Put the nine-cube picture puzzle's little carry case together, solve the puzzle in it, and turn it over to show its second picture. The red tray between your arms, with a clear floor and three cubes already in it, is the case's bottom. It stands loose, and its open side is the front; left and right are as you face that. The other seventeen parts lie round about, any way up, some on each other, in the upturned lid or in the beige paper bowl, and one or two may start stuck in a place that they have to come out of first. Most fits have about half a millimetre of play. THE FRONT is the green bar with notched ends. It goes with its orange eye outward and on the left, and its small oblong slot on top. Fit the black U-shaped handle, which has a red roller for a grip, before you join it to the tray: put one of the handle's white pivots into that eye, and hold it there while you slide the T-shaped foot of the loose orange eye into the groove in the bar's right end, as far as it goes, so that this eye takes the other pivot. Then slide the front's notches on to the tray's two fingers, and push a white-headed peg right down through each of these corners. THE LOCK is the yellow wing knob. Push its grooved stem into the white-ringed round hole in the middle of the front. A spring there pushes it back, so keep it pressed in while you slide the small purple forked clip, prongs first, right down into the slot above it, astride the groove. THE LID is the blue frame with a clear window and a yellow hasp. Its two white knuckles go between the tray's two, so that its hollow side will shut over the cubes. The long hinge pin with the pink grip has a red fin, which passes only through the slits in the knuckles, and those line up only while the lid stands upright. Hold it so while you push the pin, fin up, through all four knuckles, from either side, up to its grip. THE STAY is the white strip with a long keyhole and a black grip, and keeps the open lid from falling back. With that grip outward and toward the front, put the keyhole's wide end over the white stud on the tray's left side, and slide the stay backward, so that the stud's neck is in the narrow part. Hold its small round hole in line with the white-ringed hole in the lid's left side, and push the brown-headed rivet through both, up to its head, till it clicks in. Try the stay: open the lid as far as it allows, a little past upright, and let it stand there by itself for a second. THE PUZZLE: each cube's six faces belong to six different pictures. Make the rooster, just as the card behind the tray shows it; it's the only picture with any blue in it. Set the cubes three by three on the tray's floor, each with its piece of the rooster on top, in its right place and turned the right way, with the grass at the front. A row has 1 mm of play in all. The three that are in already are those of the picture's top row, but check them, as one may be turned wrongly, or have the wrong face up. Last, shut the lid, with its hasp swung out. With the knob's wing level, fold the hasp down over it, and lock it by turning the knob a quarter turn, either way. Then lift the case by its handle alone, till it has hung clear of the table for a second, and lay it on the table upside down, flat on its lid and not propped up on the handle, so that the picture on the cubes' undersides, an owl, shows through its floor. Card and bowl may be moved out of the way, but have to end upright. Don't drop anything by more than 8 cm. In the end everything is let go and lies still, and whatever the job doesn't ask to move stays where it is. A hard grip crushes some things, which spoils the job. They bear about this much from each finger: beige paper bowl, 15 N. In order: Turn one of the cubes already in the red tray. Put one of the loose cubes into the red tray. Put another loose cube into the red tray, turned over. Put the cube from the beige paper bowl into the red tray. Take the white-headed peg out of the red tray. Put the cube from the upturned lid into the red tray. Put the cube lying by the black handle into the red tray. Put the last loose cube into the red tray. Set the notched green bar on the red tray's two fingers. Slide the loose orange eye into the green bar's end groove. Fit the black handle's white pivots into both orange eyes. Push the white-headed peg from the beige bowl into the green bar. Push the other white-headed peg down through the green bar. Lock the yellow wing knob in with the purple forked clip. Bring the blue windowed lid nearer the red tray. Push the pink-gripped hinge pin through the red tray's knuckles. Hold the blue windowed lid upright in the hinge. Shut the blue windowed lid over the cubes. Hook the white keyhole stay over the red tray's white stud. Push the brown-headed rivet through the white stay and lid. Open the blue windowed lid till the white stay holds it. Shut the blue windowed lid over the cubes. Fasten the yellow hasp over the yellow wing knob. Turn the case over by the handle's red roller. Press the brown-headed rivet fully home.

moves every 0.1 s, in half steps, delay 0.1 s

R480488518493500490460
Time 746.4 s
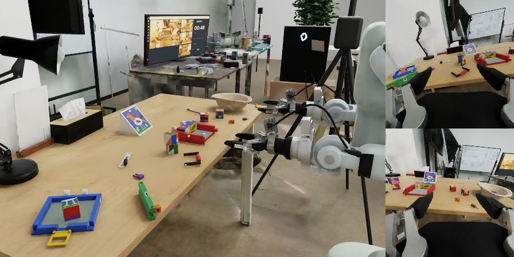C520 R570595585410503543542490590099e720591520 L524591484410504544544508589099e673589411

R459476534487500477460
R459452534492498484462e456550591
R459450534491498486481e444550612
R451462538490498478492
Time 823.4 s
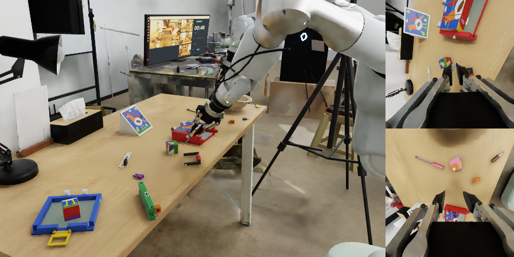C520 R530589615471596505587528459046e640489613 L495602522447576538581559495011e545494418

L485504467474522516490e515432548
L484504465473522517490
L481506464473520517490
L484508465472522515490e519446560
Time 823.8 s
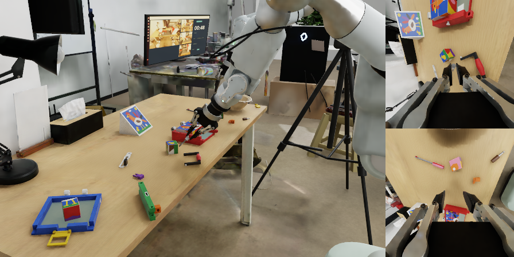C520 R530589615471596505587528459046e640489613 L493603516443576532570565471011e547484427

L487508466472522515490e521442570
L481506464472522515490
L483510464471520513490
L483510464471520513490e519468564
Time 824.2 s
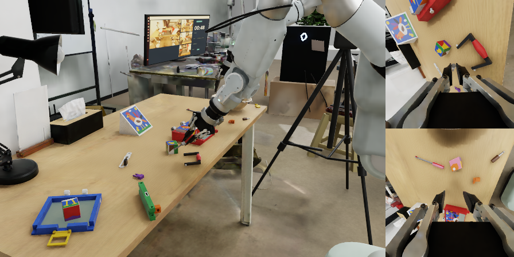C520 R530589615471596505587528459046e640489613 L491606510440576527559564450011e550476437

L482508466471520513490e521470570
L480508465470522512490
L482512466472522511490
L481512464472520511490
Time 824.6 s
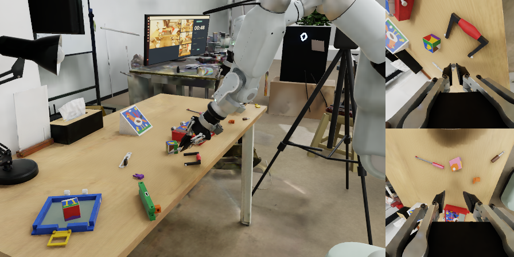C520 R530589615471596505587528459046e640489613 L487609503437575520542554427011e554472450

L484516465469520510490
L485516467471518509490
L487514473477516506490e495508513
L489512476480512505490e492510497
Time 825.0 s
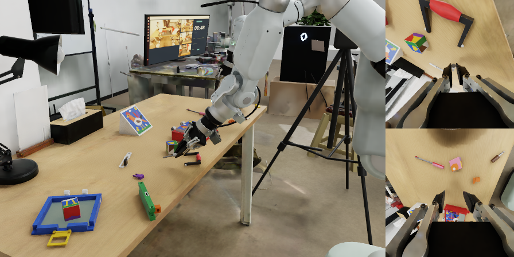C520 R530589615471596505587528459046e640489613 L485612497434574514527540412011e555472458

L495508489492506502490
L497506495494506501490
L496506491490506502490
L497508488488508503490e493508494
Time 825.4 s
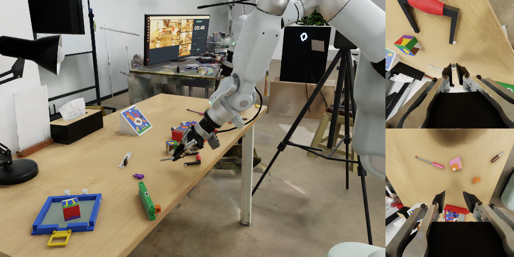C520 R530589615471596505587528459046e640489613 L484614494434574511523534409011e553473458

L495510489488508503490e490510487
L497510488491506500490
L497506495492506502490
L497502495
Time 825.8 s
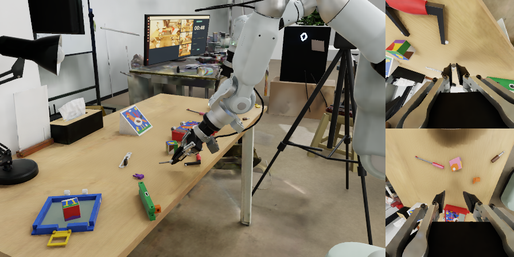C520 R530589615471596505587528459046e640489613 L483616492433573509517528406011e552475457

Le495504489
Le496502486
hold
L502502504
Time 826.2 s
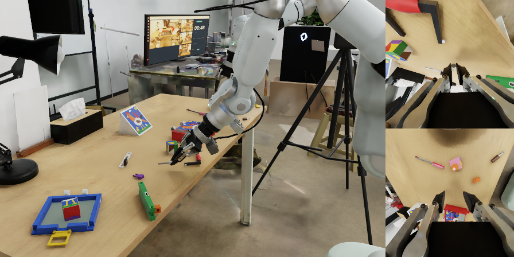C520 R530589615471596505587528459046e640489613 L483616491432573509517527405011e552475457

hold
hold
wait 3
L500508500
L500518500
